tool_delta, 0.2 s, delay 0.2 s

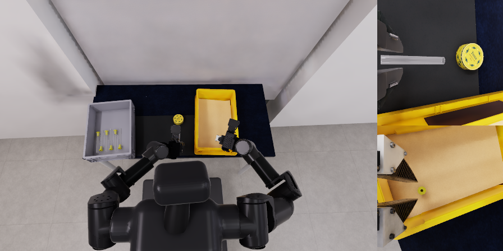R 246 1278 446, 11 93 36, 95 0 -31, 35. L -60 1302 437, 3 87 50, 100 1 -6, 25. Camera 1385, 1 92 39, 100 -1 0

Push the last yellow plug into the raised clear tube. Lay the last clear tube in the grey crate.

R505499535500500500501 L502499537500500500500
